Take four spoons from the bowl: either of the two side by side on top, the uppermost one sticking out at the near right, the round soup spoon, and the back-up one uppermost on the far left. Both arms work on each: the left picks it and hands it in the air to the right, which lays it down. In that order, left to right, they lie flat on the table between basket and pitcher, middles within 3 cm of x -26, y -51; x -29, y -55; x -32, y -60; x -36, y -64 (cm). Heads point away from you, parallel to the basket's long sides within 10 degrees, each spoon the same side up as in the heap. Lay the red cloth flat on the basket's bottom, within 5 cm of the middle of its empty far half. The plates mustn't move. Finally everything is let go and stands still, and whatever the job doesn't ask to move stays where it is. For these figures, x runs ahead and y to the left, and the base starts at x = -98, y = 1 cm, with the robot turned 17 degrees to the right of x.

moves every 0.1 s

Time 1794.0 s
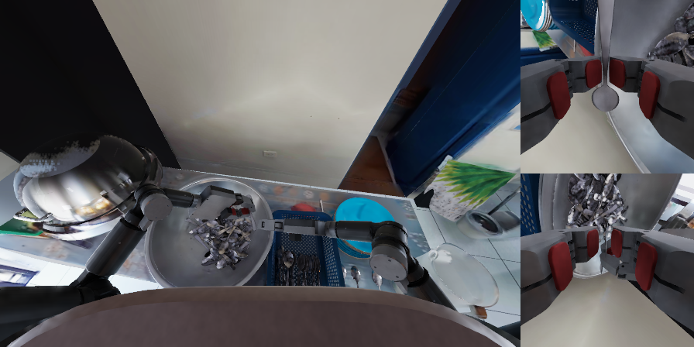C551 R500671316428562531432430481029e597628232 L488680337565571526431570481012e403621255 E500550

R500500500500500500506
hold
hold
R500500500500500500506
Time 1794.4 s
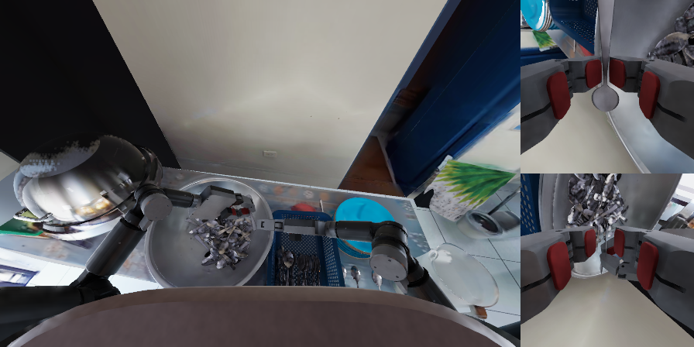C551 R500671316428562531432430481032e597628232 L488680337565571526431570481012e403621255 E500550

hold
hold
hold
hold
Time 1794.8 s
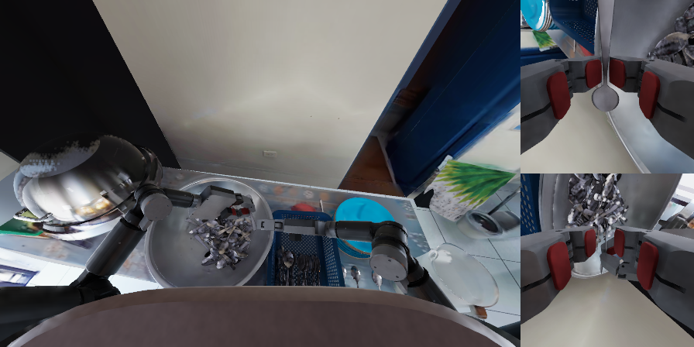C551 R500671316428562531432430481029e597628232 L488680337565571526431570481012e403621255 E500550

hold
hold
hold
hold
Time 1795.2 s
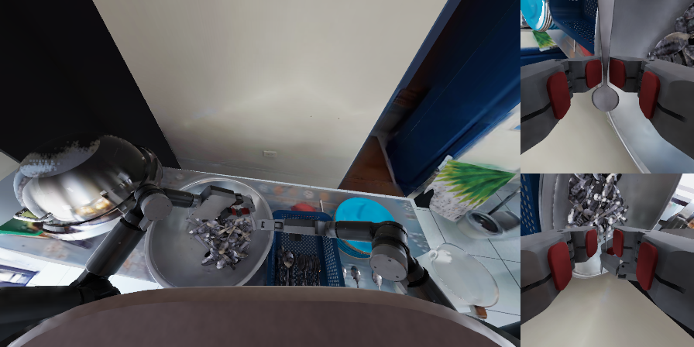C551 R500671316428562531432430481027e597628232 L488680337565571526431570481012e403621255 E500550

hold
R500500500500500500506
hold
hold
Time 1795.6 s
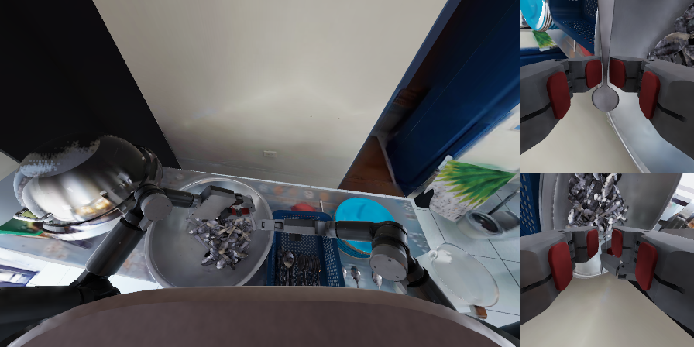C551 R500671316428562531431430481029e597628232 L488680337565571526431570481012e403621255 E500550

R500500500500500500505
hold
hold
hold
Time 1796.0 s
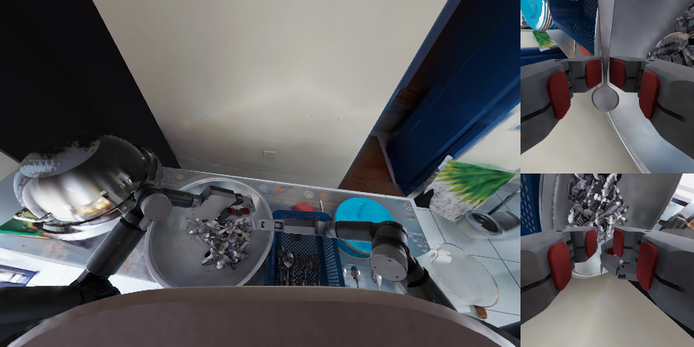C551 R500671316428562531431430481031e597628232 L488680337565571526431570481012e403621255 E500550

hold
hold
hold
R500500500500500500505
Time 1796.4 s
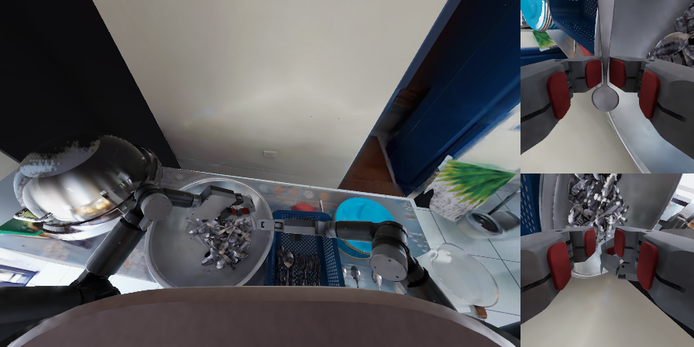C551 R500671316428562531431430481032e597628232 L488680337565571526431570481012e403621255 E500550

hold
hold
R500501500500500500506
hold
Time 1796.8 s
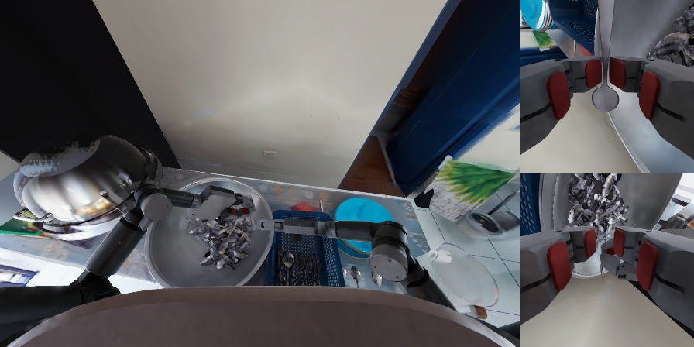C551 R500671316428562531431430481028e597628232 L488680337565571526431570481012e403621255 E500550

R495504502
R491507504
R491508503
R492507503
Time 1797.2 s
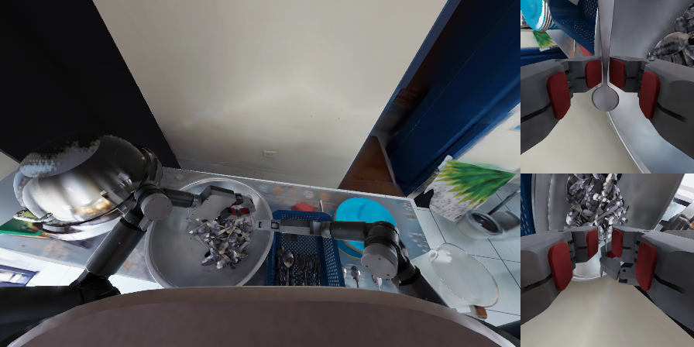C551 R497674317428562531432430481028e595628232 L488680337565571526431570481012e403621255 E500550

R495505502
R496504502
R494505503500500500495
R494505503
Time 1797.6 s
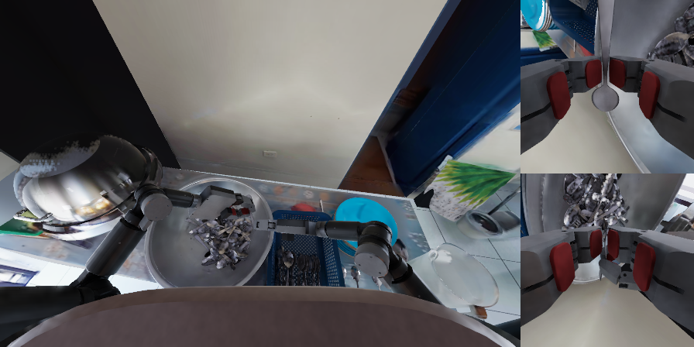C551 R494675318428562531432429481023e594628233 L488680337565571526431570481012e403621255 E500550

R495505502500500500507
R495505502
R495504502
R497503501
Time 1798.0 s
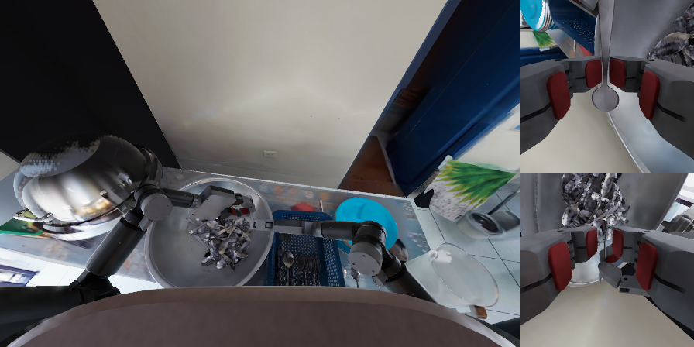C551 R492677319428562531432429481028e592628234 L488680337565571526431570481012e403621255 E500550

R497503501
R497503502
R497503502
R498503501
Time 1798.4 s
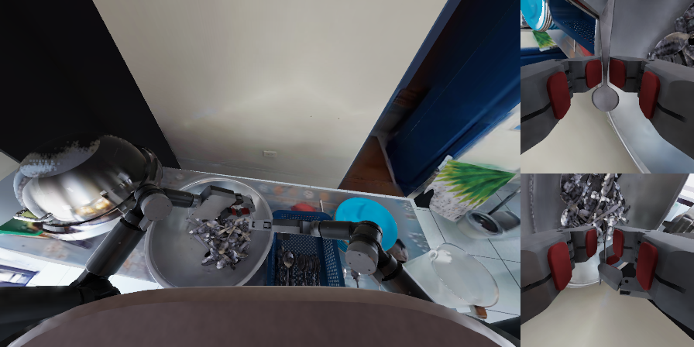C551 R491678319428562531432430481028e592628234 L488680337565571526431570481012e403621255 E500550

R498502501
R498502501
R498502501
R498502501
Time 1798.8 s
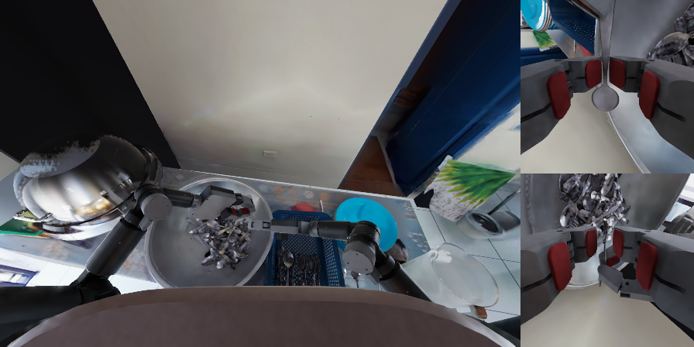C551 R490679320428562531432429481028e591628234 L488680337565571526431570481012e403621255 E500550

R499501501
R499502501
R498502501
R498502500
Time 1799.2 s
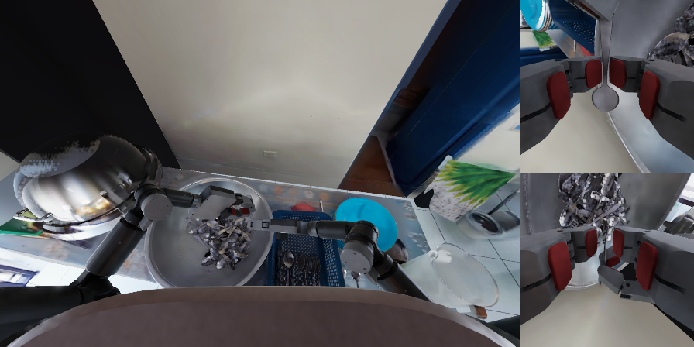C551 R490679320428562531432430481027e591628235 L488680337565571526431570481012e403621255 E500550

R498502500500500500495
R499502500500500500493
hold
R500501501500499500496
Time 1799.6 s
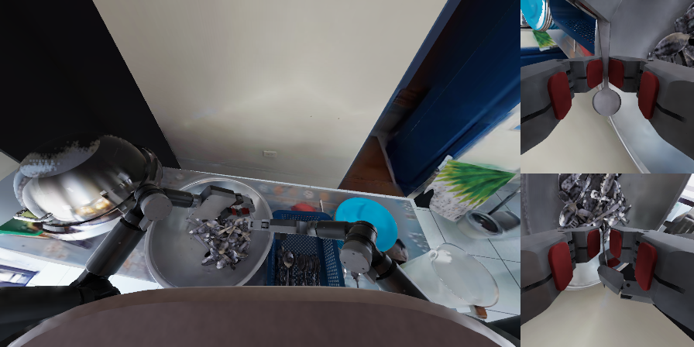C551 R489680320428562531432430481016e590628235 L488680337565571526431570481011e403621255 E500550

R499501501500500500494
hold
R499501500
R499501500500499500496
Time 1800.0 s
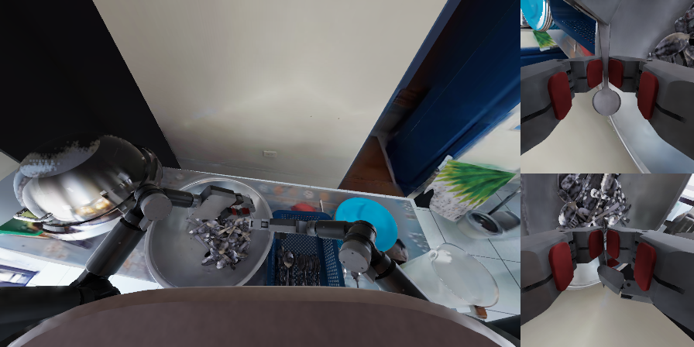C551 R489680321428562532432430481013e590628235 L488680337565571526431570481012e403621255 E500550

R499501500
R499501501500500500505
hold
R499501500500500500506
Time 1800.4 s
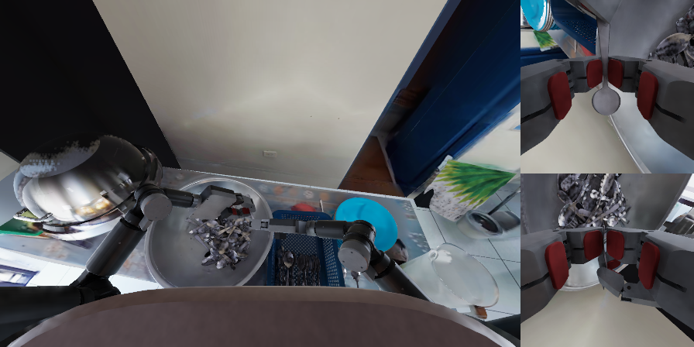C551 R489680321428562531432430481005e590628235 L488680337566571526431570481012e403621255 E500550

hold
R500501500500500500506
R500500500500500500506
R500500500500500500505
R500500500500500500506
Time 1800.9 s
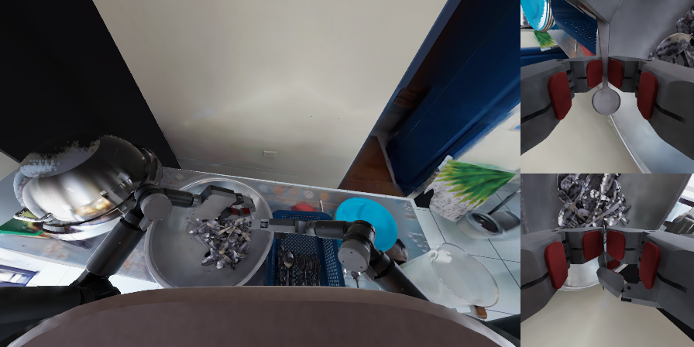C551 R489680321428562531432430481004e590628235 L488680337566571526431570481012e403621255 E500550

R500500500500500500506
hold
R500500500500500500505
R500500500500500500506
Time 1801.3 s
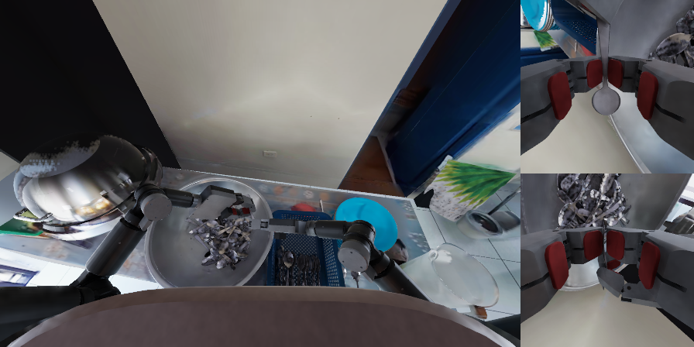C551 R489680321428562531432430481004e590628235 L488680337566571526431570481012e403621255 E500550

R500500500500500500506
R500500500500500500505
R500500500500500500505
R500501500500500500507
R500500500500500500507
hold
